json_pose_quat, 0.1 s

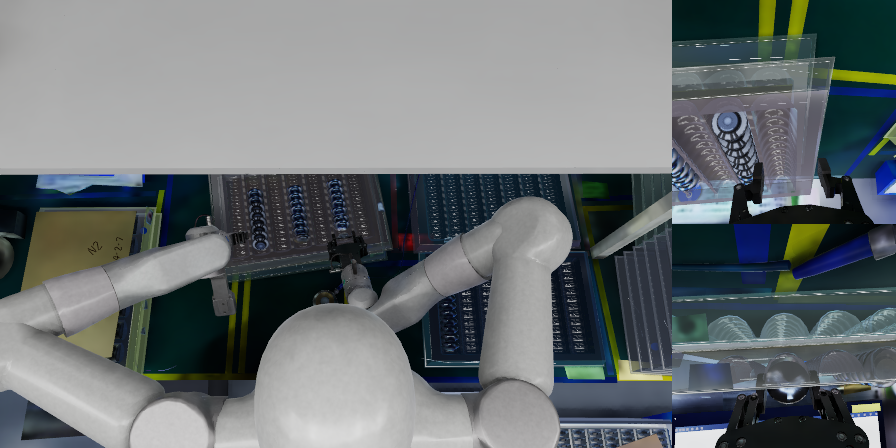R 405 -9 73, 78 13 -61, -16 99 0, 40. L 395 255 125, 40 5 -91, -13 99 0, 52. Camera 36 4 1222, 33 0 -94, -1 -100 -1
{"right": {"position": [0.405, -0.009, 0.073], "rotation": [0.438, -0.073, 0.895, 0.038], "gripper": 0.040}, "left": {"position": [0.395, 0.255, 0.125], "rotation": [0.207, -0.065, 0.976, 0.013], "gripper": 0.052}}

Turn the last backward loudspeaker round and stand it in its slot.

{"right": {"position": [0.405, -0.010, 0.074], "rotation": [0.437, -0.072, 0.896, 0.038], "gripper": 0.027}, "left": {"rotation": [0.206, -0.066, 0.976, 0.014]}}
